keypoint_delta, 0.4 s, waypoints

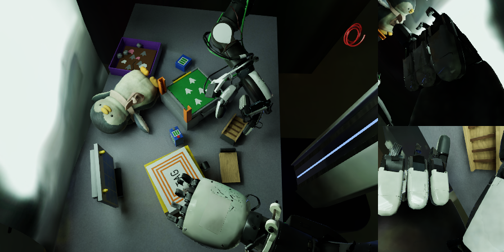R 128 614 325, -21 94 -26, -84 -4 55, 69, tips 38 119 71, 43 25 78, 24 75 5, 38 73 -10, 51 70 -25. L 26 490 97, -6 67 74, -93 -31 20, 36, tips 34 -100 76, 37 -38 78, 22 -73 12, 37 -72 -1, 51 -71 -14. Camera 678, 0 89 46, 100 0 0

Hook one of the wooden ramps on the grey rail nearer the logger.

R493504485521503507512509515 L500500500496499501504501499t500501500i500500500
